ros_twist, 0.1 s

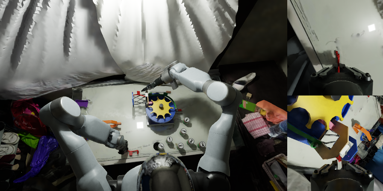R 586 11 206, -3 74 -67, -61 52 60, 11. L 227 149 13, -6 -18 -98, 94 -33 0, 6. Camera 14 46 1230, 46 -3 -89, -8 -100 0

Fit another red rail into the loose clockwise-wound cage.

right_twist: {linear: {x: -0.109, y: 0.069, z: 0.101}, angular: {x: -0.38, y: -0.27, z: -0.26}}
right_gripper: {position: 0.035}
left_twist: {linear: {x: 0.049, y: -0.005, z: 0.152}, angular: {x: 0.00, y: -0.03, z: 0.02}}
left_gripper: {position: 0.000}
